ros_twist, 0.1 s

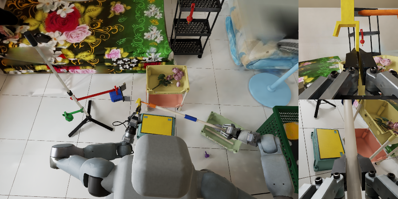R 341 -349 471, 44 74 -51, 89 -27 37, 15. L 454 101 471, 90 -27 33, -25 -96 -8, 4. Camera -48 40 1535, 45 1 -89, 6 -100 2

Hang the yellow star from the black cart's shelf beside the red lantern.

right_twist: {linear: {x: 0.000, y: 0.000, z: 0.000}, angular: {x: 0.00, y: 0.00, z: 0.00}}
right_gripper: {position: 0.000}
left_twist: {linear: {x: -0.006, y: -0.023, z: 0.001}, angular: {x: 0.00, y: 0.00, z: 0.00}}
left_gripper: {position: 0.000}
